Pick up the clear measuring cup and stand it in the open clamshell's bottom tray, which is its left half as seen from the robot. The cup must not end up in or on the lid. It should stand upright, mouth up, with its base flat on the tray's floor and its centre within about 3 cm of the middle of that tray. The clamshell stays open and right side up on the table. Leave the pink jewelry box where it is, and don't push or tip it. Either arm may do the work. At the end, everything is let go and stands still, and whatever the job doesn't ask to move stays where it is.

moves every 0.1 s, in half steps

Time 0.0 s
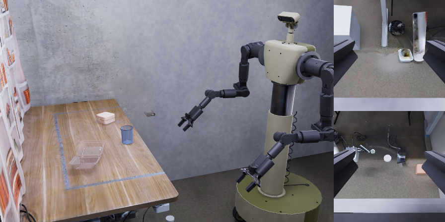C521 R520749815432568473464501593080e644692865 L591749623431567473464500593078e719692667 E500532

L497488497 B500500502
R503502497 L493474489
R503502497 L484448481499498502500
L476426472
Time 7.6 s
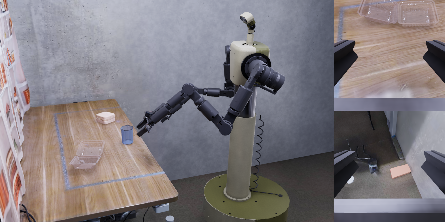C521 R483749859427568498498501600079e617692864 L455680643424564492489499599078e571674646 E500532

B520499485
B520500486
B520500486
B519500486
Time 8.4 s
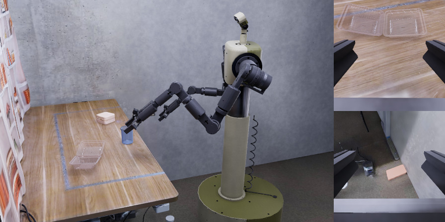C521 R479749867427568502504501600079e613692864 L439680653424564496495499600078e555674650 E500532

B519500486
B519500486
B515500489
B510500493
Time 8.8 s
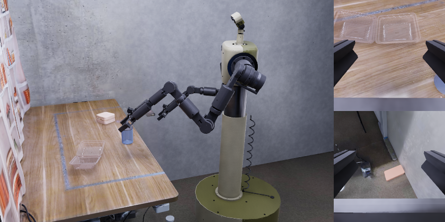C521 R477749871427568504506501600079e611692865 L433680657423564498497499600078e548674651 E500532

B505500496
hold
hold
hold
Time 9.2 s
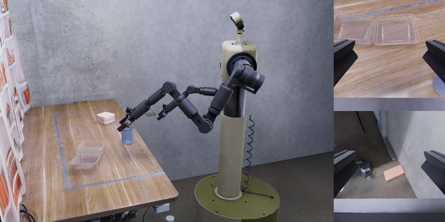C521 R477749872427568504507501600079e611692865 L431680658423564498498499600078e547674652 E500532

hold
L505504510500506500500
L508510519500512502500
L517522539502526506500
L526530554503538508500
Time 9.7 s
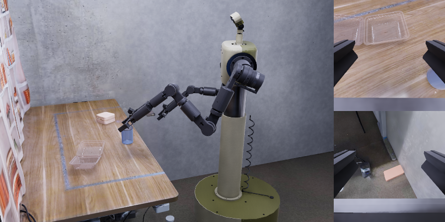C521 R477749872427568505507501600079e611692865 L433682663422563507509499600078e550677650 E500532

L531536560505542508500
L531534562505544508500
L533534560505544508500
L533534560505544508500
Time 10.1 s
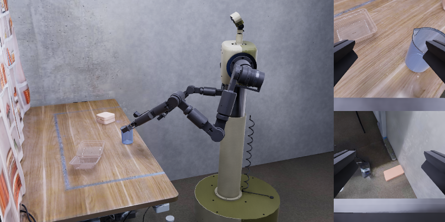C521 R477749872427568505507501600079e611692865 L440690678426556538545499589078e561680638 E500532

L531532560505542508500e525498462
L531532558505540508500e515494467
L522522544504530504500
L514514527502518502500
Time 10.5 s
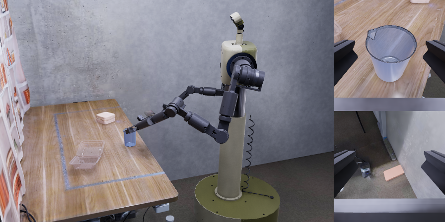C521 R477749872427568505507501600079e611692865 L446695689436552557566499575078e565679631 E500532

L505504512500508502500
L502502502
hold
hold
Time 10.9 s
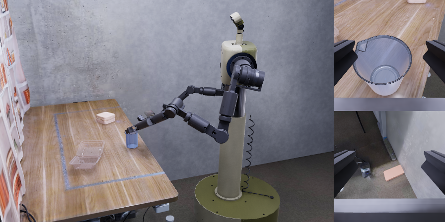C521 R477749872427568505507501600079e611692865 L446696689437552558567500574078e565679631 E500532

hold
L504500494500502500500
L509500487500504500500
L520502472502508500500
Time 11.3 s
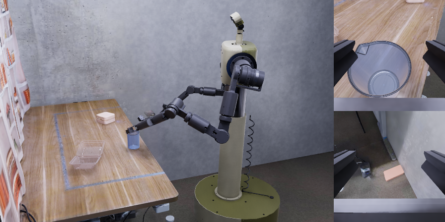C521 R477749872427568505507501600079e611692865 L447696688438551560570500572078e566678628 E500532

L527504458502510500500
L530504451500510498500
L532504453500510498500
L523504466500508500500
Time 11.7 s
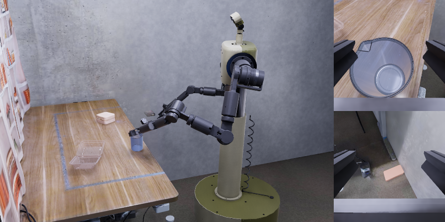C521 R477749872427568505507501600079e611692865 L453696678442551564575501567078e569675620 E500532

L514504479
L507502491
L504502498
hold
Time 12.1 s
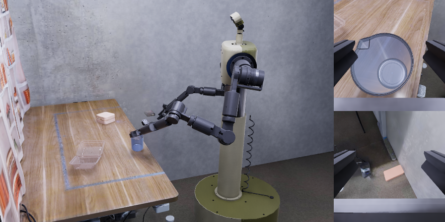C521 R477749872427568505507501600079e611692865 L454696676443551565575501566078e570674618 E500532

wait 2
L500500506502500498500
L499500512
L497500518
L498500522
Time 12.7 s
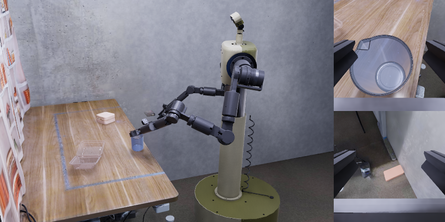C521 R477749872427568505507501600079e611692865 L454696678443551565575500566078e569674619 E500532

L498500524
L498500522
L499496516
L499492512
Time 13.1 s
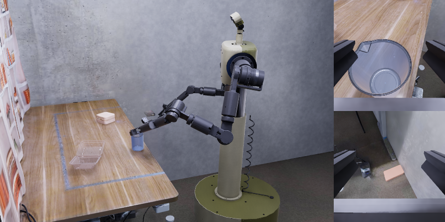C521 R477749872427568505507501600079e611692865 L454695683444551565575499566078e568675621 E500532

L498482506
L498474500
L502476494
L507480487
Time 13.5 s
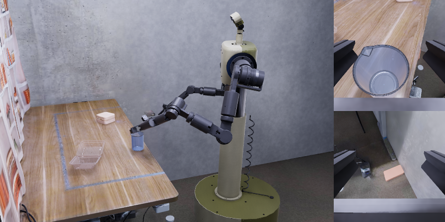C521 R477749872427568505507501600079e611692865 L454693683444551565575499566078e567674620 E500532

L518486471
L525494458
L528510452
L532520449
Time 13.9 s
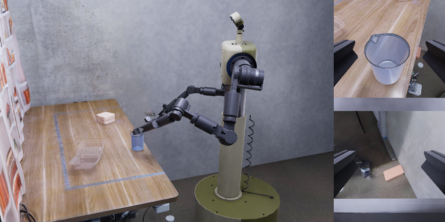C521 R477749872427568505507501600079e611692865 L458691676444551565575499566078e572673616 E500532

L527528458
L520530470e523510506
L511524483e511510511
L506514494
